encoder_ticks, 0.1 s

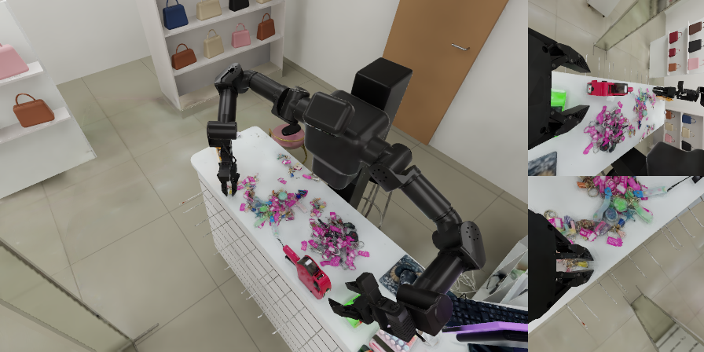R joints 56 -93 -39 -131 -74 59 2, 303 -327 16, 15 15 -98, 71 -70 0, 22. L joints -1 68 3 -95 23 0 -92, 361 342 137, -6 -70 -71, -100 8 0, 79. Camera 808 438 1177, -46 -47 -75, -73 69 0
2691,990,1599,561,1202,2717,2073,22,2031,2822,2085,967,2313,2046,1006,79

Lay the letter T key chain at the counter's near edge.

2692,988,1600,562,1202,2715,2073,0,2031,2822,2085,967,2313,2046,1006,80
